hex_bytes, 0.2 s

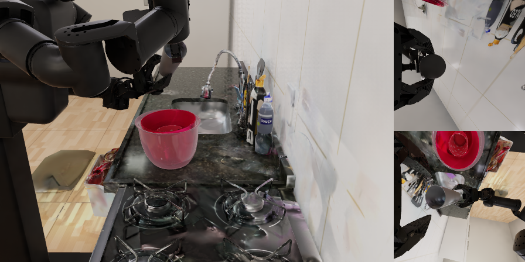R -71 235 1176, -1 60 80, -14 -79 59, 95. L -101 324 1289, 71 -55 -45, -25 -79 56, 61. Camera 747, 0 41 91, 100 0 0

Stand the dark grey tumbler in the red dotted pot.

81E80D89D80080080000E800800800800800800C82
